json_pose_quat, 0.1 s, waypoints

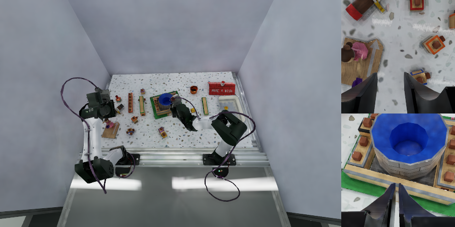R 326 -6 112, 82 50 -28, 52 -85 -2, 3. L 236 357 200, 64 11 -76, 15 -99 -2, 28. Camera -208 -47 932, 51 5 -86, 1 -100 -5
{"right": {"position": [0.326, -0.006, 0.112], "rotation": [0.169, -0.771, -0.210, -0.577], "gripper": 0.003}, "left": {"position": [0.236, 0.357, 0.200], "rotation": [0.034, -0.935, -0.068, -0.347], "gripper": 0.028}}

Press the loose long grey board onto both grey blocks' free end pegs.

{"right": {"position": [0.330, -0.044, 0.089], "rotation": [0.127, -0.784, -0.142, -0.591], "gripper": 0.004}, "left": {"position": [0.236, 0.358, 0.200], "rotation": [0.032, -0.935, -0.063, -0.347]}}
